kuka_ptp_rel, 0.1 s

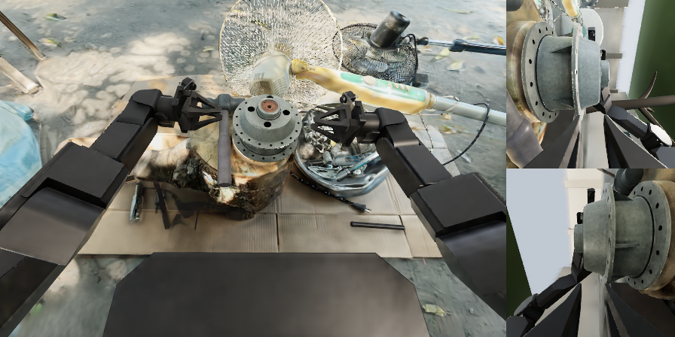R joints -28 22 24 -58 -122 12 81, 585 -130 341, 4 100 3, 1 3 -100, 23. L joints 36 -21 -30 51 121 -12 -85, 607 113 350, -7 -100 -5, -1 -5 100, 24. Torso joints 328. Base. Camera 219 23 759, 50 0 -87, 0 -100 0

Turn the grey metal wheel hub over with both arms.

R: PTP_REL {A1 0.09, A2 0.28, A3 -0.13, A4 -0.36, A5 -0.15, A6 -0.11, A7 0.10}
R: GRIP(24.4)
L: PTP_REL {A1 -0.12, A2 -0.42, A3 0.13, A4 0.67, A5 0.20, A6 0.27, A7 -0.05}
L: GRIP(24.5)
